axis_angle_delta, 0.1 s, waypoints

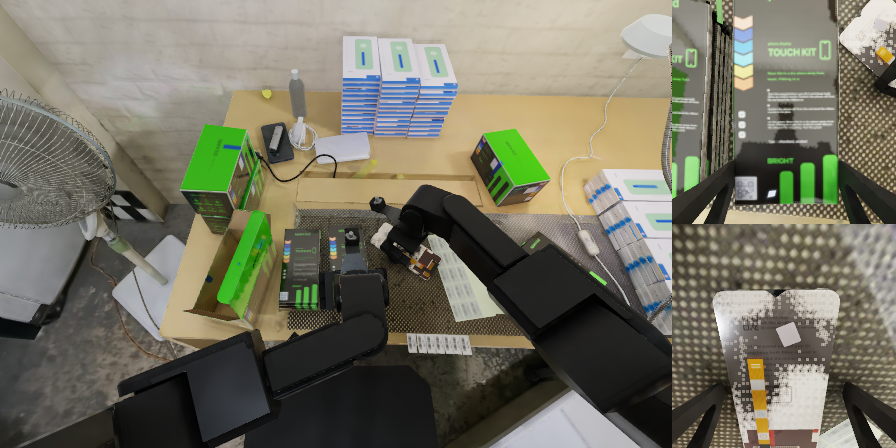R 521 -143 13, 1 1 -100, 78 -63 0, 92. L 406 -12 64, 38 2 -93, 6 -100 0, 77. Base. Camera 217 23 647, 50 -1 -87, 0 -100 1

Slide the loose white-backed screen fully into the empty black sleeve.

right position: -0.2 0.1 -0.2; rotation: 0.21 0.68 -0.71 0.4; gripper: 9.2
left position: 0.2 0.0 1.6; rotation: 0.47 -0.87 0.16 0.9; gripper: 6.0
base: 0.0 0.0 0.0
